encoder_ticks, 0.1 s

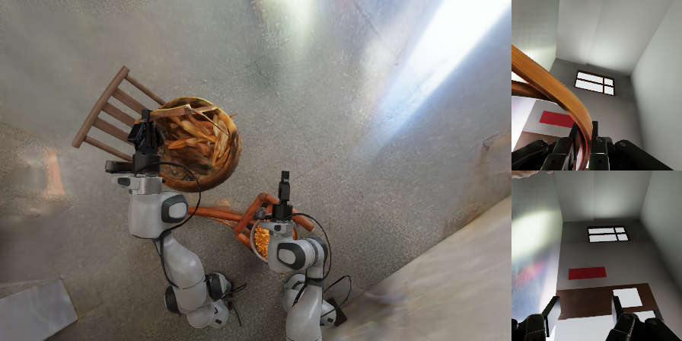R joints -20 -28 25 -116 -122 171 45, 600 -110 716, 99 -7 11, -12 -3 99, 60. L joints -31 16 46 -56 -48 162 -72, 739 302 966, 99 -2 13, -12 24 96, 15. Camera 494 -27 1722, 11 2 -99, 1 -100 -2
1816,1725,2337,734,662,3998,2558,60,1693,2230,2573,1411,1504,3887,1231,15

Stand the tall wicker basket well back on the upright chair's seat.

1816,1725,2337,734,662,3998,2558,60,1702,2266,2636,1419,1558,3929,1157,0
